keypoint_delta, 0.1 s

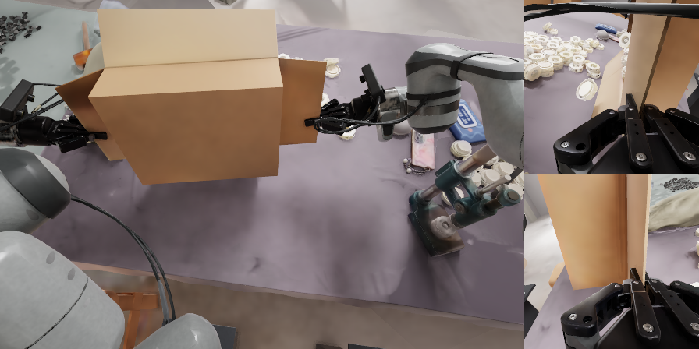R 128 590 458, -96 27 -2, 5 26 96, 4. L -424 594 415, 95 29 11, 19 -26 -94, 4. Camera 848, 0 89 45, 100 0 0

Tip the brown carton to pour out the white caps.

R499501505500505509502506499 L503498499497505512497505502
